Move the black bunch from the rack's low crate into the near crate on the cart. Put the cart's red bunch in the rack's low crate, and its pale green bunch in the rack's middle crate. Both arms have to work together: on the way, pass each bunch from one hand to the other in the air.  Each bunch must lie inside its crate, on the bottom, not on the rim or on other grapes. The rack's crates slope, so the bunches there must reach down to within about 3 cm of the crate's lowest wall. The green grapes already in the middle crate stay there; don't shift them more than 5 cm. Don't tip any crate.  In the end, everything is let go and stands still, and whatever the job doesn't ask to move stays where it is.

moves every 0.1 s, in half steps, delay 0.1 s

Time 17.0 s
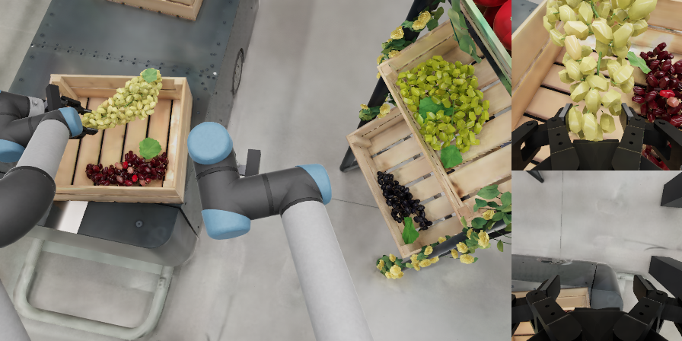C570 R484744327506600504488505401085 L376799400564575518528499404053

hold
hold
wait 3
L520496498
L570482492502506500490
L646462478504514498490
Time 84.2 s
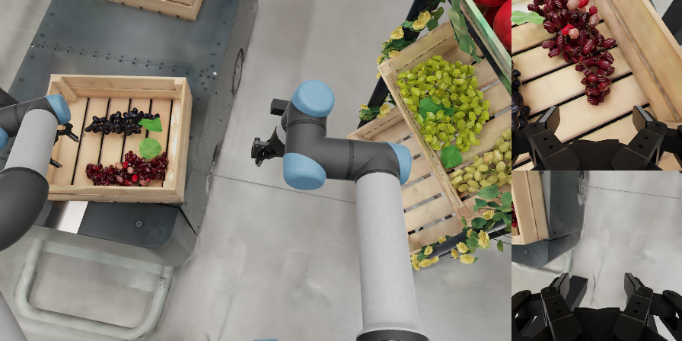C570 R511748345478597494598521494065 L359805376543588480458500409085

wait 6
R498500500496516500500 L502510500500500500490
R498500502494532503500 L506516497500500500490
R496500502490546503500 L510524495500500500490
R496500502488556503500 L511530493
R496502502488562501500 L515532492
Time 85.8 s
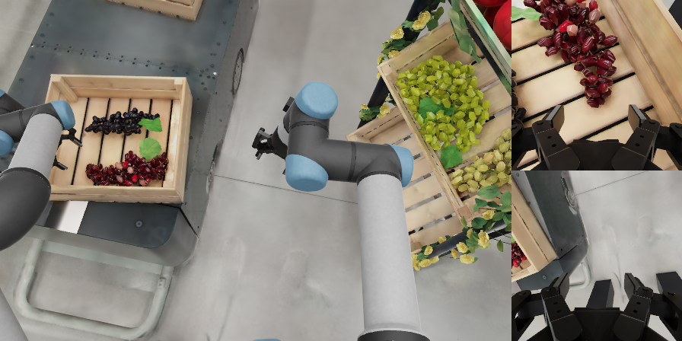C570 R510748346475597497585520452065 L360809375542589481458501409075

R496500502486566504500 L519540490
R496500500486566502500 L521540490
R496500500486568502500 L521540490
R496500500488568501500 L521540490
R496500502488568501500 L521542490
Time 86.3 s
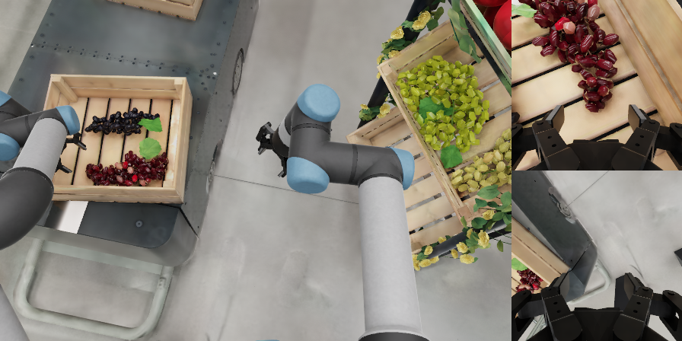C570 R509748346473596499563517425065 L362813374542589481458501409075

R496500502488566501500 L521542490
R498500502488566503500 L521542490
R498498500488564503500 L519540490
R498498500490550503500 L517534492
R498498500490548501500 L515532492
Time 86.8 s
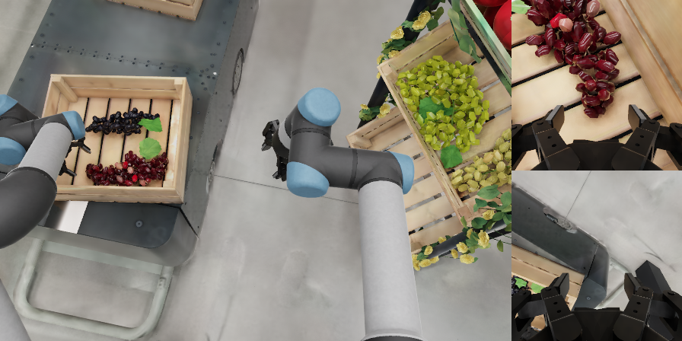C570 R509748347472596502534512407065 L364817373542589481458501409075

R498500500492544501500 L515532492
R498500500492542501500 L515530492
R496500500492540501500 L515530492
R496500500492538501500 L515528492
R496500500494536501500 L515528492
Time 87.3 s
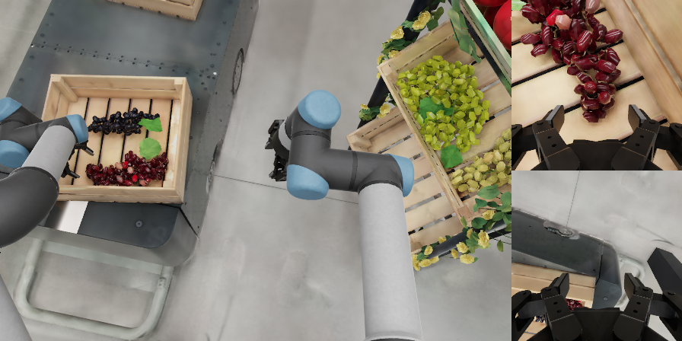C570 R509748347473596504511507401065 L366820373542589481458501409075

R496500498494532501500 L513526493
R496500498494530501500 L513526493
R496498498494528501500 L513524493
R496498498496526500500 L511524493
R496498498496524500500 L511522493
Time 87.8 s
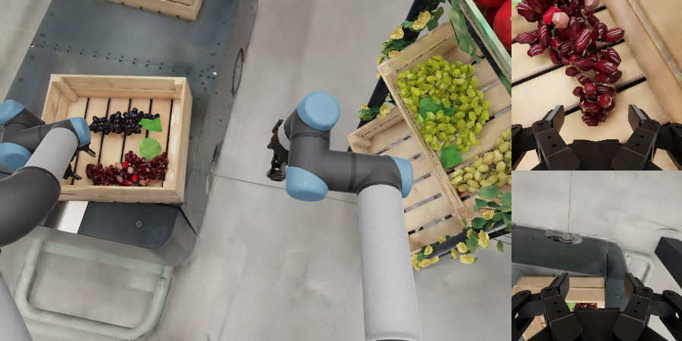C570 R509748347473596505494504400065 L367822372542589481458501409075

R496500498496520500500 L511522493
R496500498496518500500 L511520493
R496500498498516500500 L511518495
R496500498498514500500 L511518495
R496500498498514500500 L510518495
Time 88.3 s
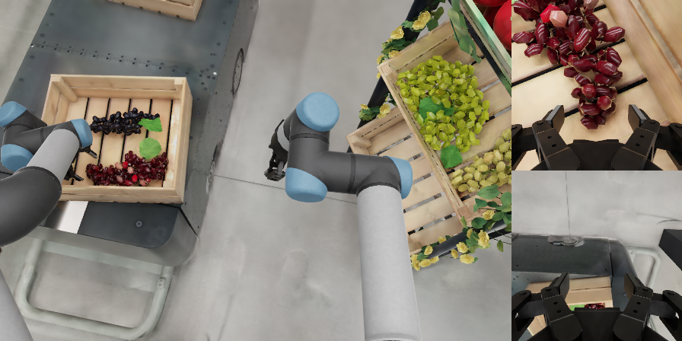C570 R509748348473596506483502401065 L367823372542589481458501409075

R496500498498516500500 L510520495
R496500496496516500500 L510520495
R496500496496516500500 L511520493
R496500496496516500500 L511520493
R496500498496516500500 L511520493
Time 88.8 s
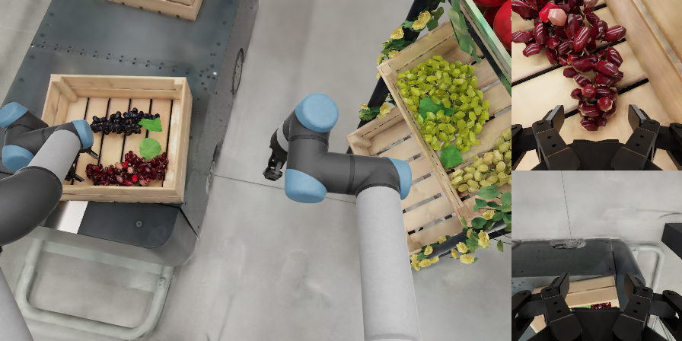C570 R509748348474596507475500403065 L368824371542589481458501409075

R498500498498516500500 L510518495
R498500498498512500500 L510516495
R498500498500508500500 L508516495
R498498496 L508514495
R496498496 L508514495
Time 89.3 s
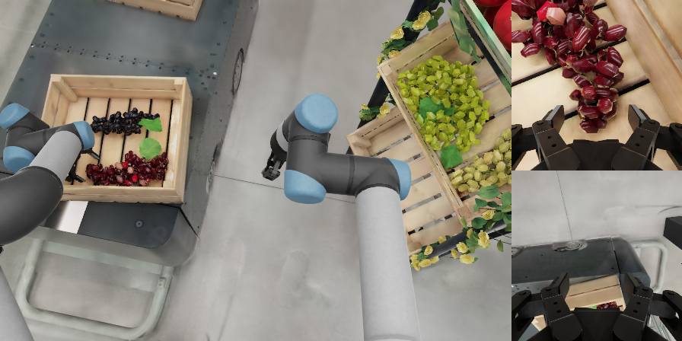C570 R509749348474596508468499405065 L368825371542589481458501409075

R496498496 L508512495
R496500498 L506508497
R498500498 L504504498
hold
hold
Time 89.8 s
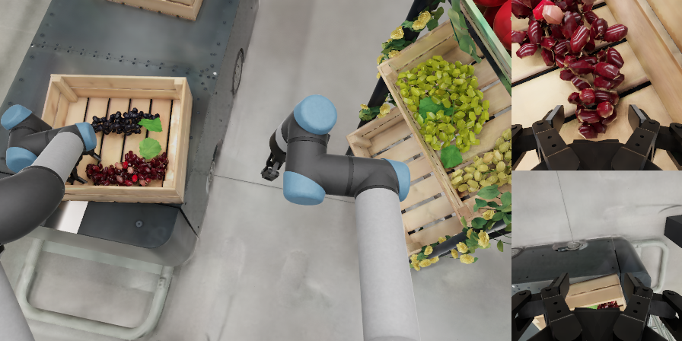C570 R508748347474596508467499405065 L369827371543588480458500409075

hold
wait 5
L498498502500498500460
L498498502500498500460
L498498502500498500460
hold
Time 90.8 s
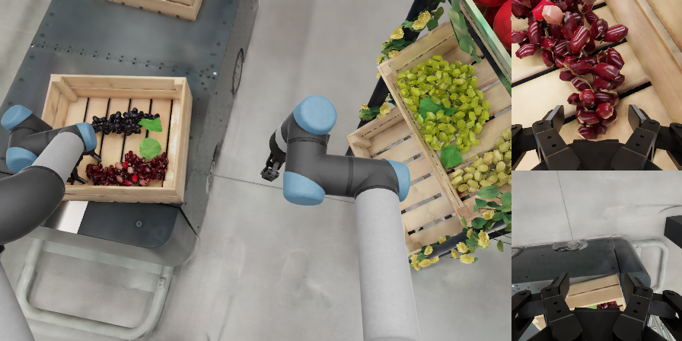C570 R508748347474596508468499405065 L369827370543588480458500409070

L498498500500500500460
L498498500500500500460
L498498500500500500460
L498498500500500500460
L498500500500500500460
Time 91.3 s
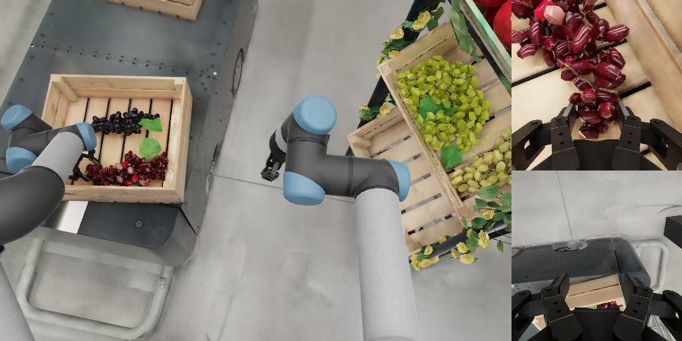C570 R508748347474596508468499405065 L369827370543588480458500409047

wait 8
L502488500500500498490
L502476500498500496490
L502464500497500492490
L500454502497500490490
L500444504497500490490
L500440504497500490490
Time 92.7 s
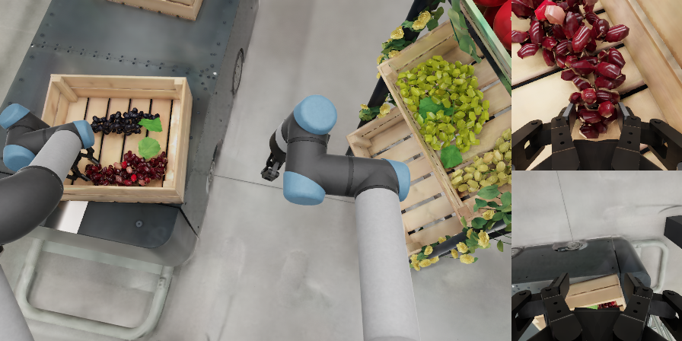C570 R508748347474596508468499405065 L369825370545587479458499409047

L500438504497500490490
L500436504497500490490
L500448504499500492490
L501448506499500492490
L501446506499500492490
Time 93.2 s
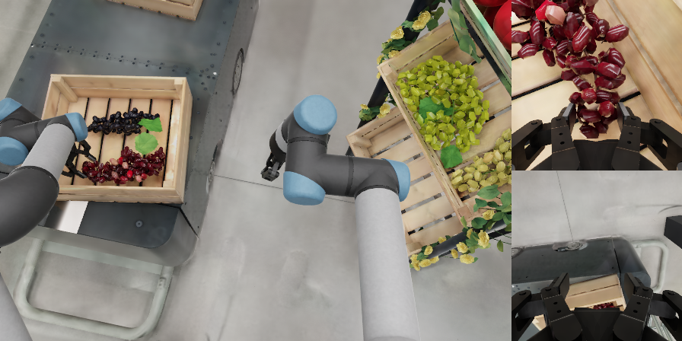C570 R508748347474596508468499405065 L369818370549584476458499409047

L501442506497500490490
L499440506497500490490
L498438504497500490490
L498436504497500490490
L500436504497498490490
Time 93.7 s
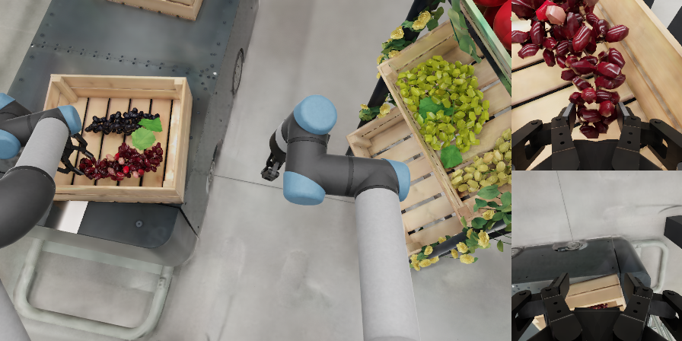C570 R508748347474596508468499405065 L369812370553581474458499409047

L500434504497498488490
L500446504499498492490
L500446504499500492490
L500446504499500492490
L500442504499500490490
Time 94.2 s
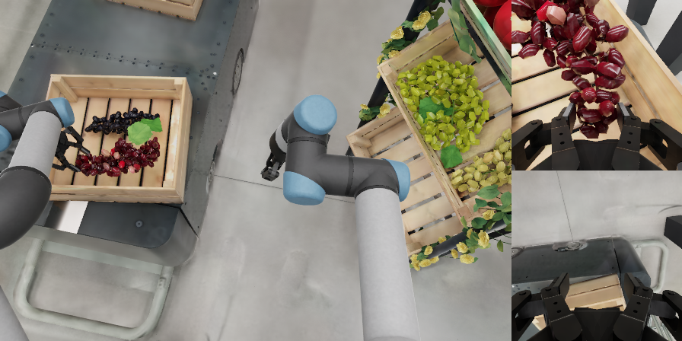C570 R508748347474596508468499405065 L370805370557577473458499409047

L500438504499500490490
L500436504499500490490
L500436504497500490490
L500436504497500490490
L500436504497500488490
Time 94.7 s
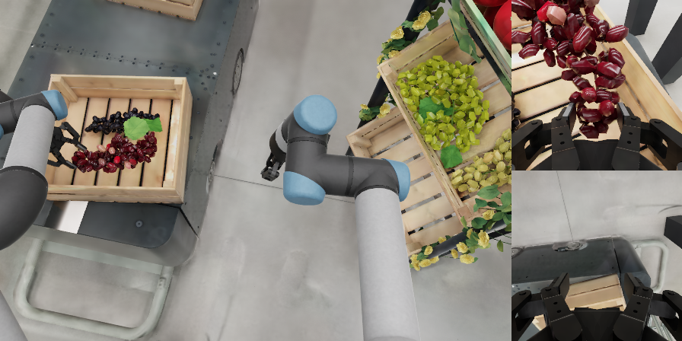C570 R508748347474596508468499405065 L370798370561574471458499409047

L500446504499500492490
L500458504499500494490
L500472504
L500478504
L500484504
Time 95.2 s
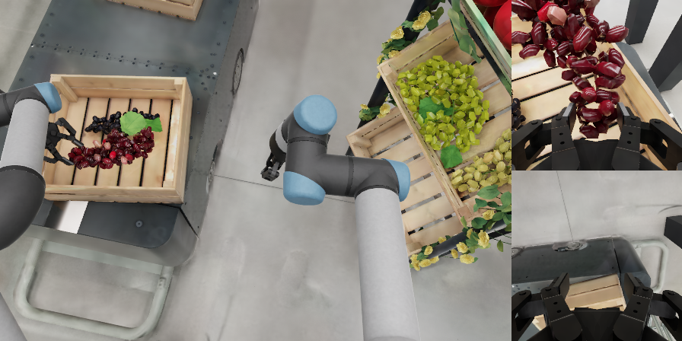C570 R508748347474596508468499405065 L370792370564571469458499409047

L500486502
L498488502
L498490502
L498494502
hold
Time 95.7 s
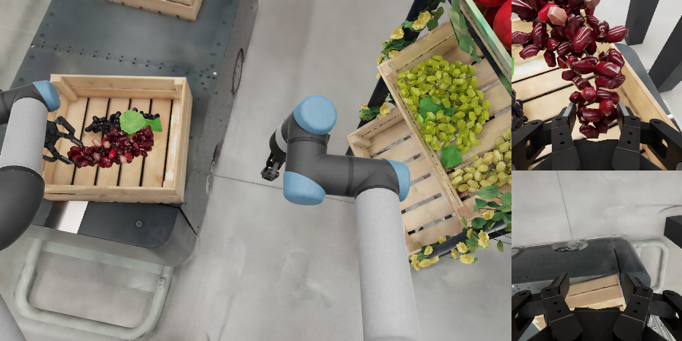C570 R508748347474596508468499405065 L370791370564571470458499409047

hold
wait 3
L514502502
L550496515500500504490
L608490530499502510490
L678480545500506518490
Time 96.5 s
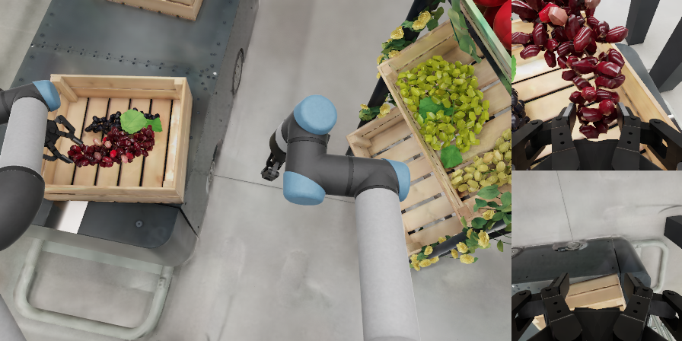C570 R508748347474596508468499405065 L371790371564571470458500409047

L749470551503508524490
L716476541502506520490
L761468532504508522490
L699476516504506516490
L750468503506506517490
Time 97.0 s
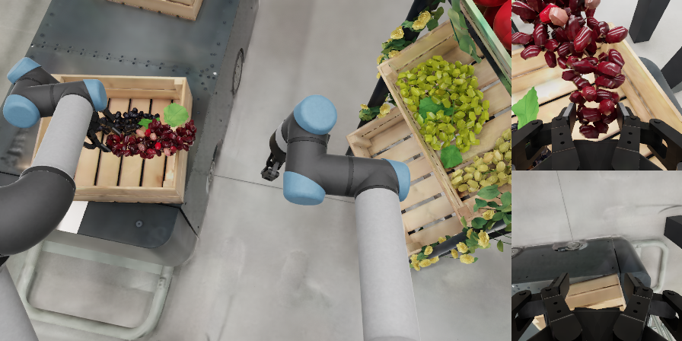C570 R508748347474596508468499405065 L401786378555577469456496410047

L800460483508506517490
L751466478506504513490
L791460454507504513490
L715470458505504510490
L748462432507504509490
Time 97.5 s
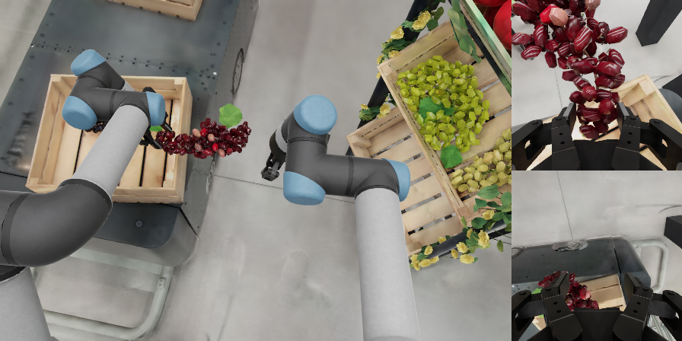C570 R508748347474596508468499405065 L439781377548583471454496411046

L768456408509504507490
L717464420507502505490
L724462401508502503490
L707464393506502501490
L689466391506502499490
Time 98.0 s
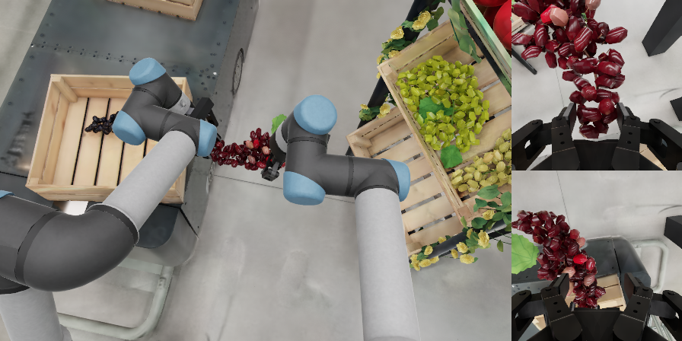C570 R508748347474596508468499405065 L474775366545585474453498412046

L652472405
L603482430
L561490455
L533496474
L516500484
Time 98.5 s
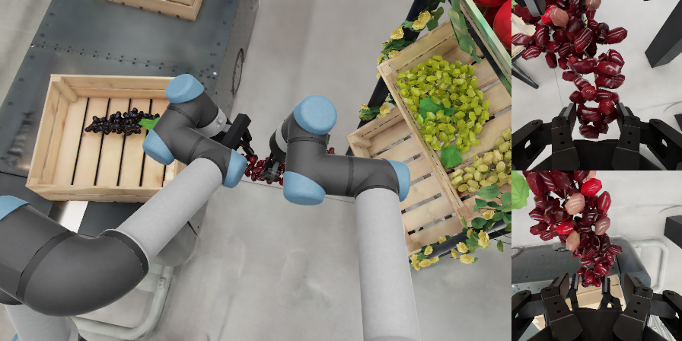C570 R508748347474596508468499405065 L494771354545586476453500412046

L509502491
L502502496
hold
L496502504
L494500505
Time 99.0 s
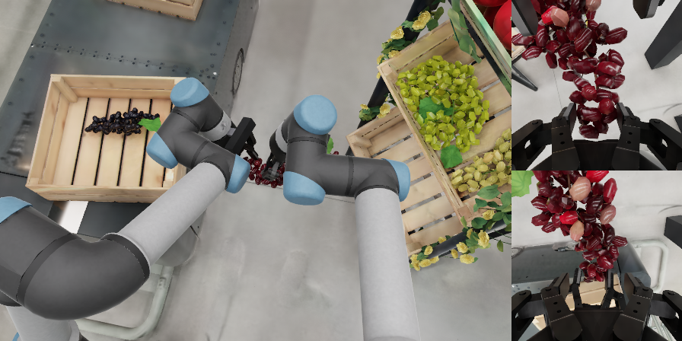C570 R508748347474596508468499405065 L497771352545586475452500412046

L494500505
L494500505
L496500504
L498502504
hold
hold
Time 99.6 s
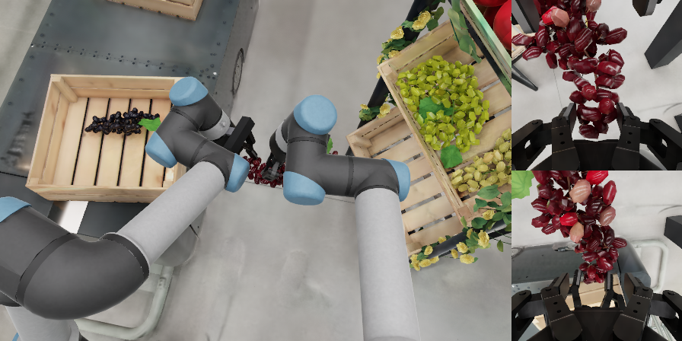C570 R508748347474596508468499405065 L496770353545586475452500412046

hold
L500504498
L500504498
R496512500500500500520 L502502498498500498490
R494522503500500500520 L502498498498500496490
R490534503500500500520 L502496498495500494490
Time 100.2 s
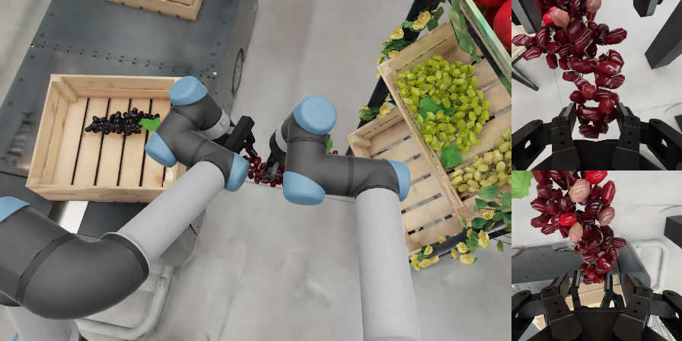C570 R508749347474596508468499405065 L496770353545586475452500412046

R488542503498500500520 L502492498495498492490
R488544501498500500506 L502492498495498492490
R488542501 L502492500495498492490
R490538501 L502492500495500494490
R490536501 L502494500497500494490
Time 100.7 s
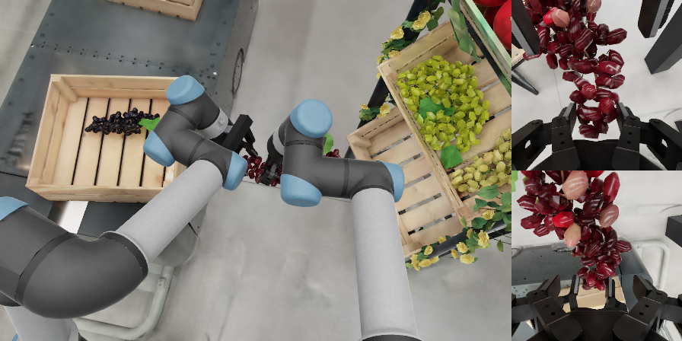C570 R507754348474596508468499405085 L496769353549583474453500412046

R490534501 L502494500
R490532501 L502494500498500496490
R492530501 L502494500
R492528501 L502494500498500496490
R494524501 L500496498
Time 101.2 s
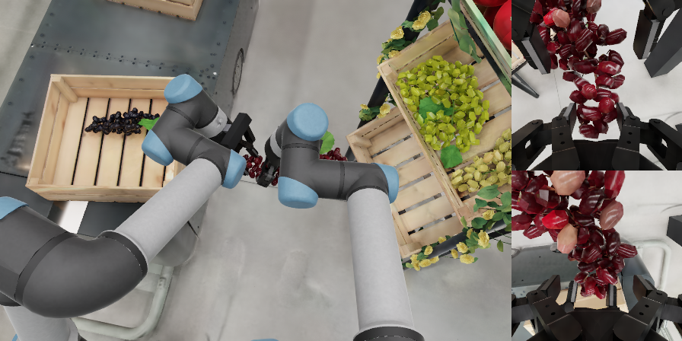C570 R506758348474596508467499405085 L497768353550582473453500412046

R494522501 L500496498498500496490
R494520499
R494520499 L500498500498500496490
R494518499 L500498500
R496516498
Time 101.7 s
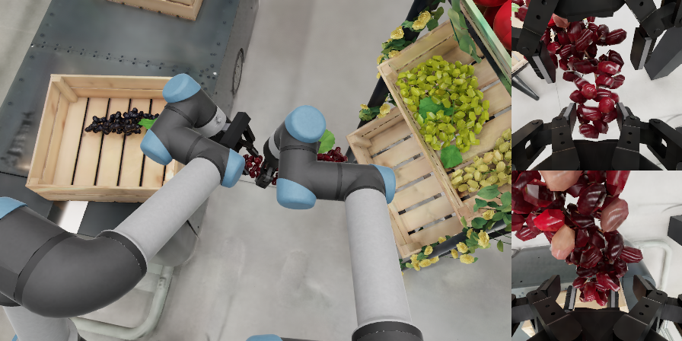C570 R505761349474596508468499405085 L497767353552581472453500412046

R496516498 L500498500
R496514498 L500498500498500498490
R496514500
R496514500
R496512500 L502498500
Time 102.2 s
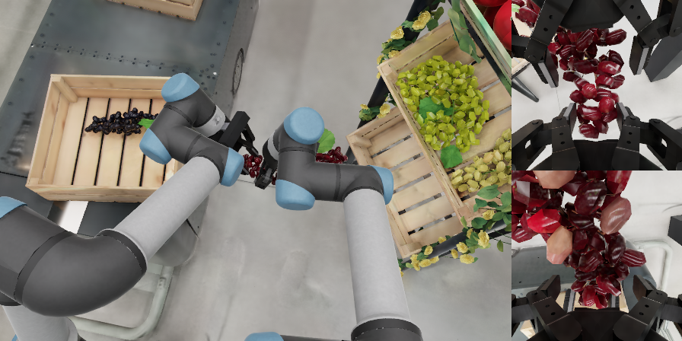C570 R505762349474596508468499405085 L497767353553580471453499412046

R496512498
R496512498 L502498500500500498490
R496512498
R498512498
R498512498 L500498500
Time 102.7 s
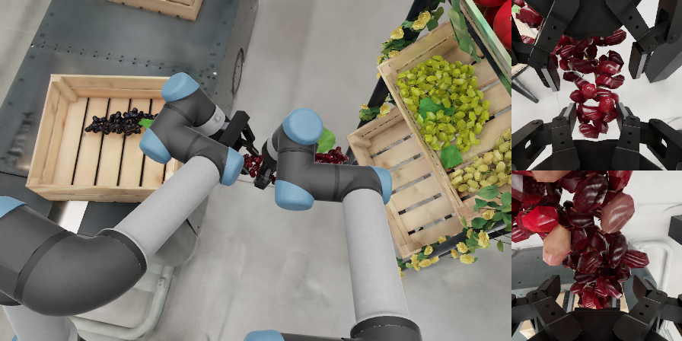C570 R504764349474596508468499405085 L497766353553579471453499412046

R498512498
R498510498
R498510498
R498508498
R498506498
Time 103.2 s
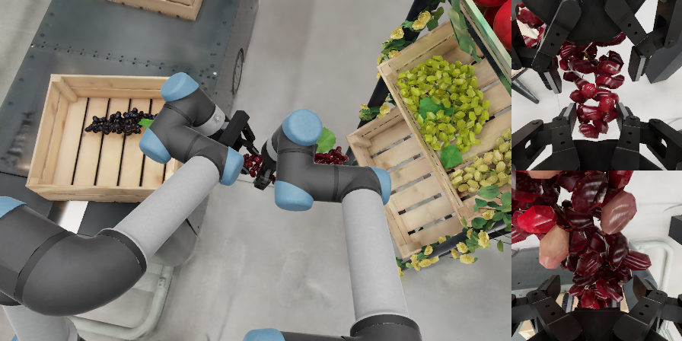C570 R504764349474596508468499405085 L497766353554579471453500412046

R498506498
R498504498
R498504498
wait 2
R500500500500500500460
R500500500500500500460
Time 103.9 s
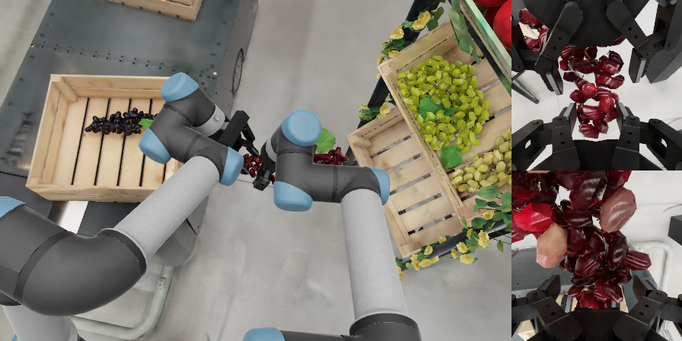C570 R504765349474596508468499405085 L497766353554579471453500412046

R500500502500500500460
R500500502
R500500500500500500460
R500500500500500500460
R500498500500500500460
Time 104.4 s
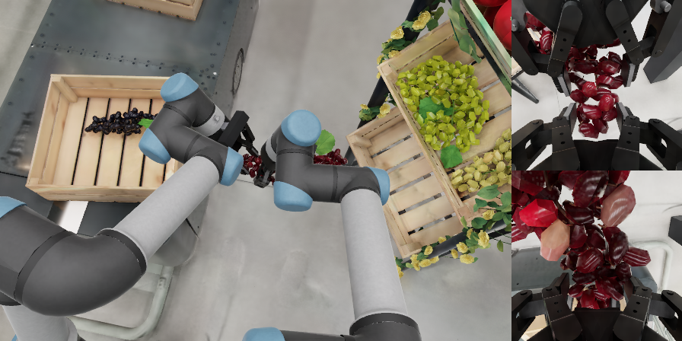C570 R504765349474596508468499405063 L497766353554579471453499412045

R500498500500500500460
hold
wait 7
L500496500498500498540
L500496500498500498540
L492486505500500498540
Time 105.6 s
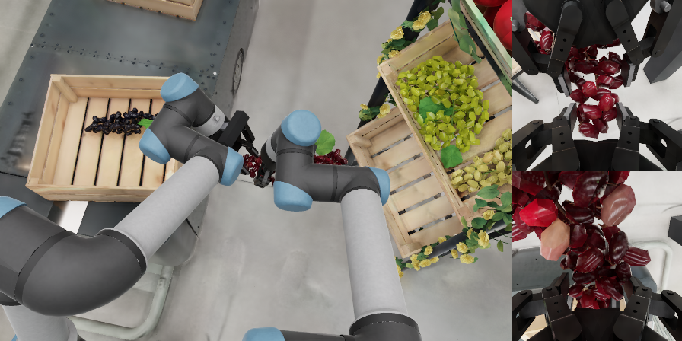C570 R504765349474596507468499405063 L497766353554579471453499412045

L487478507500500500540
L481470510500500500537
L475464513500500500523
L473464513500498500509
L471462515
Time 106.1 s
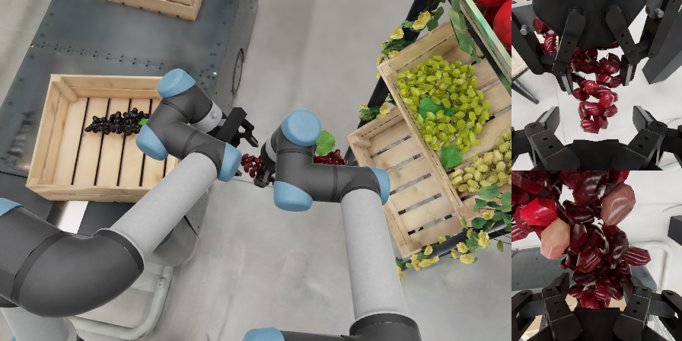C570 R504765349474596507468498405063 L495763354554579470453499412085

L471460515
L470458515
L470458515
L470458515
L475466511
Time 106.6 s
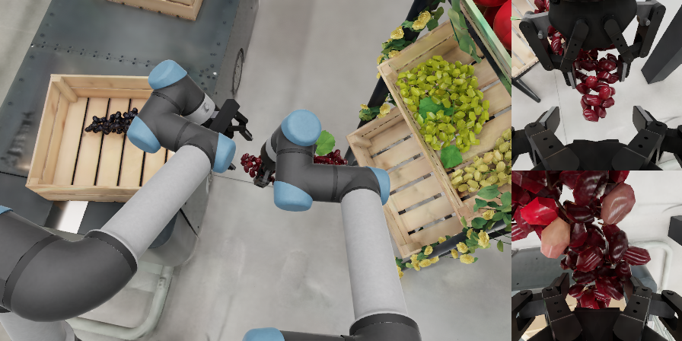C570 R504765349474596508468499405063 L492758356554579470454499411085

L481476508
L487484506
L492490503
L494494503
L496496500
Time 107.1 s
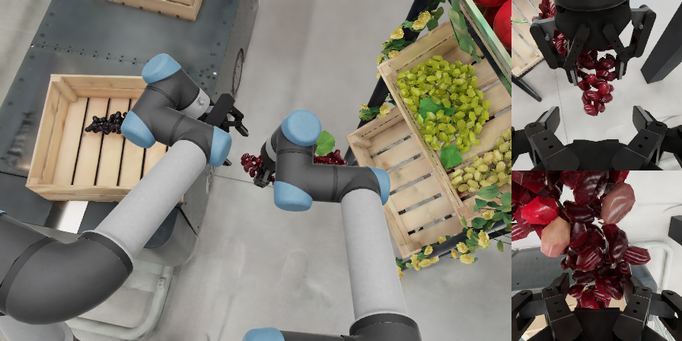C570 R504765349474596508468499405063 L489755357555578471454499411085

L496498500
hold
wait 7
R511508507502498498490
R537526524507494491490
R578554552512490481490
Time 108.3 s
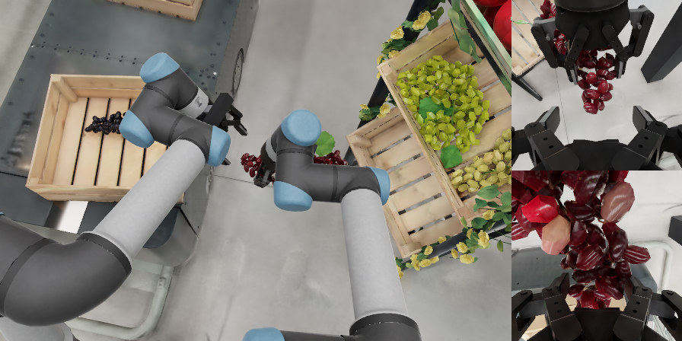C570 R504765349474596508468499405063 L489754357554579471454499411085

R630586580518484466490
R682616603523478451490
R657598587519482458490
R691614594520478447490
R724626594517478440490
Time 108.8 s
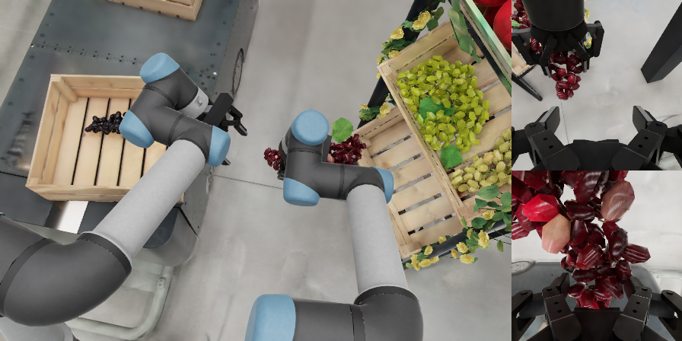C570 R522778360490598515477512404063 L489754357554579471454499411085

R685600574515482450490
R721614570512480440490
R744618558509480433490
R698594543506484445490
R719600530501486437490
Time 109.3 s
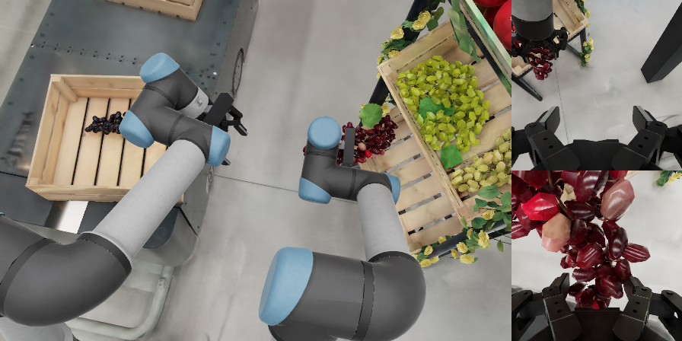C570 R553795371517596522493524403063 L489754357554579471454499411085

R725598513497488436490
R731600497493490432490
R722592484491492435490
R690578475490494443490
R644558474491496457490
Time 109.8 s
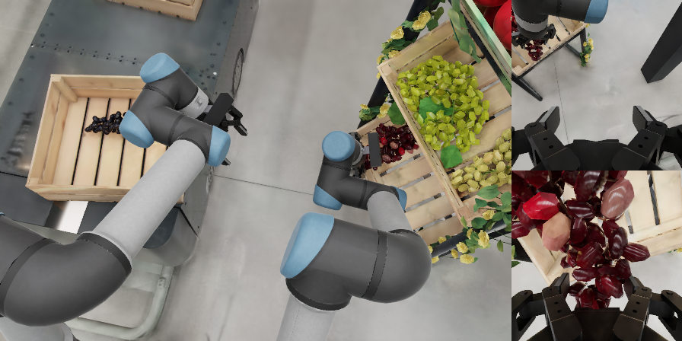C570 R585810373546586523507523403063 L489754357554579471454499411085

R594536480493498473490
R557520486496500484490
R531510493499500492490
R516504496
R510502499
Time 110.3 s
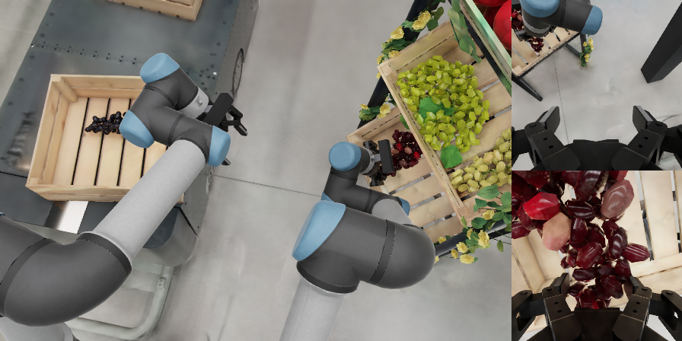C570 R599815370558579521512518402063 L489754357554579471454499411085

R506502499
R504502500
hold
hold
hold
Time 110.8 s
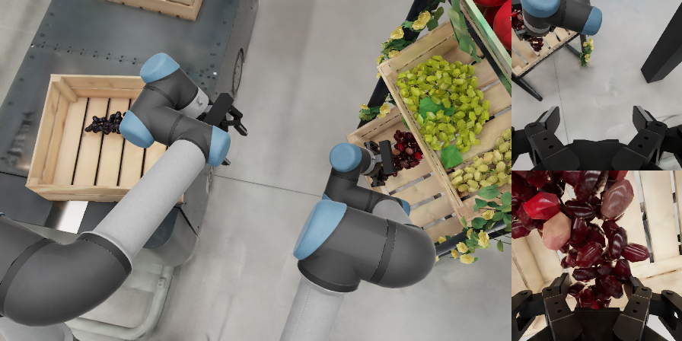C570 R600815370558578522512518402063 L489754357554579471454499411085

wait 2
R506508503
R513518507
R519528508
R523534510
R527538509
R527538511
R523530510
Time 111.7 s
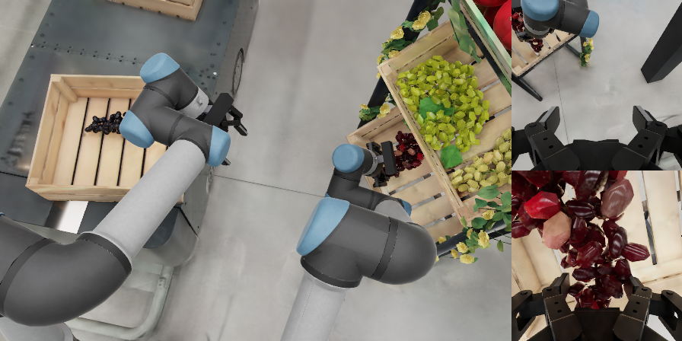C570 R603819371558578521512518402063 L489754357554579471454499411085

R523532510
R523532510
R525536509
R525538509
R527538511500498498490
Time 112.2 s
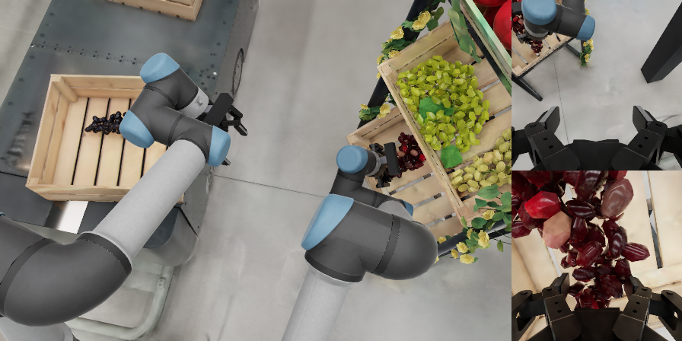C570 R607824372558579521512518402063 L489754357554579471454499411085

R527540511
R521532510
R523532510
R523532510
R525534509
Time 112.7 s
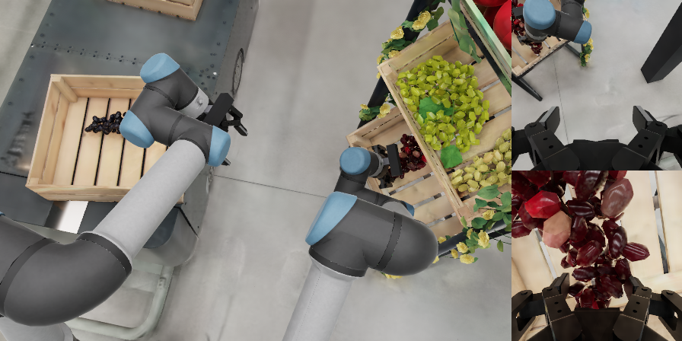C570 R610830374559578522512518402063 L489754357554579471454499411085

R525536509
R525536509
R523534510
R523532510
R521530508
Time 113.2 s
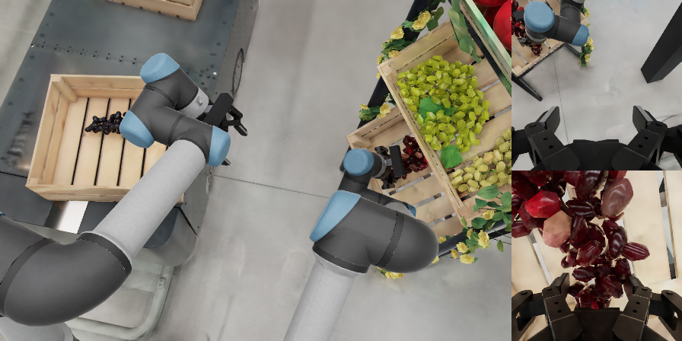C570 R614835375559578522512518402063 L489754357554579471454499411085

R519526508
R517524506
R515522506
R513520507
R513518505
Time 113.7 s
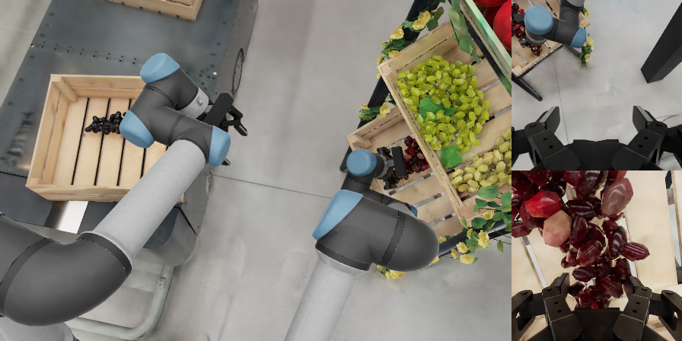C570 R617839376559578522512518402063 L489754357554579471454499411085

R511516505
R511514505
R509514505
R508512503
R506510503
